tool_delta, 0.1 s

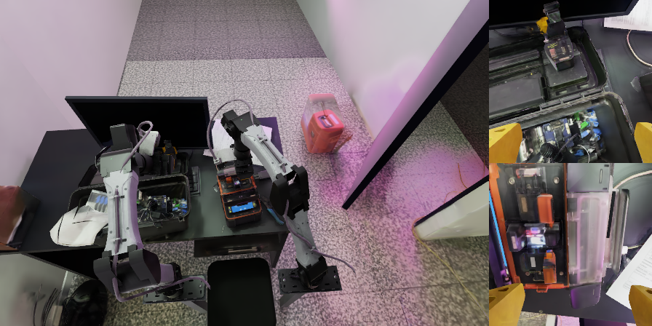R -24 818 532, -7 100 2, -24 -3 97, 73. L -299 703 472, 5 83 56, 100 0 -8, 79. Camera 973, -1 83 56, 100 1 0

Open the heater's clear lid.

R503494500502502499501 L500500500500500500501
